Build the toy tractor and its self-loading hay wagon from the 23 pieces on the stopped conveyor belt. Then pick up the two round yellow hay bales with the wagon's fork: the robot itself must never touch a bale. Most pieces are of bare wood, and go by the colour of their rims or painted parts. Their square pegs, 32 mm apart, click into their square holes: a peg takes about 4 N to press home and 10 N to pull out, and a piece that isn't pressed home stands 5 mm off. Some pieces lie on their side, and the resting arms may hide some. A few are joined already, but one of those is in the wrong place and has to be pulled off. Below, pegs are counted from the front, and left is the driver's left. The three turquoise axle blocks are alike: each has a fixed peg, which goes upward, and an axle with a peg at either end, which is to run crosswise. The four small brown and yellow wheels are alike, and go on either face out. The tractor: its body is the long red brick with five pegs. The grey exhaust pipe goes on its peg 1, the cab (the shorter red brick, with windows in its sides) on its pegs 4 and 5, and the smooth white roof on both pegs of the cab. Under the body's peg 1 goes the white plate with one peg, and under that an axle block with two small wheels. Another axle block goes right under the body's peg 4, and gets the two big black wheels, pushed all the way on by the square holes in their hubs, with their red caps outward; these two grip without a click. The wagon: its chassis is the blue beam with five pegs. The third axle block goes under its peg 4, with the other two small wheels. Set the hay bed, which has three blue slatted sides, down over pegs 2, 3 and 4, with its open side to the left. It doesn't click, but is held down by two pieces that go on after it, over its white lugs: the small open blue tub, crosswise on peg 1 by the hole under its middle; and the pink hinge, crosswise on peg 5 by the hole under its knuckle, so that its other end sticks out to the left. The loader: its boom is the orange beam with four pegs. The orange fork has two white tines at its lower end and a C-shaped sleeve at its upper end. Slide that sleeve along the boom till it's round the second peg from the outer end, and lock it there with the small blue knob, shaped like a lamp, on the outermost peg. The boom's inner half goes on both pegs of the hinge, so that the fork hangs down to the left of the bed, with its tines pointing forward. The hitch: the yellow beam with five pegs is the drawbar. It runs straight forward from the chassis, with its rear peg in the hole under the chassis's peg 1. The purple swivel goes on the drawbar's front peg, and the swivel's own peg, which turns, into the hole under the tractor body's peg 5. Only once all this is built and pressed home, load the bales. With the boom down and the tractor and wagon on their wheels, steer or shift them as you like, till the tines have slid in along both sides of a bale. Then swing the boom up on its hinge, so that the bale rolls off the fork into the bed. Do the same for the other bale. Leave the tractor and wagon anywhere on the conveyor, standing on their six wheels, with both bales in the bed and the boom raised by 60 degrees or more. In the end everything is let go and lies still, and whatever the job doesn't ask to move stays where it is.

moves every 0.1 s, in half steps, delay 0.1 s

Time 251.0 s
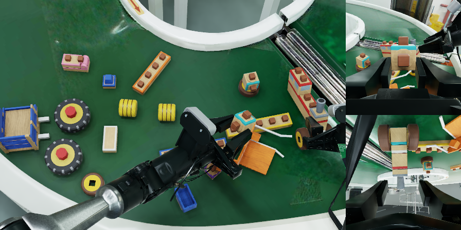C563 R585720359483562577402498480057 L540704347581519556441519578031

R506496501 L502504500
R504496501 L500506500
L500506500
L500506500
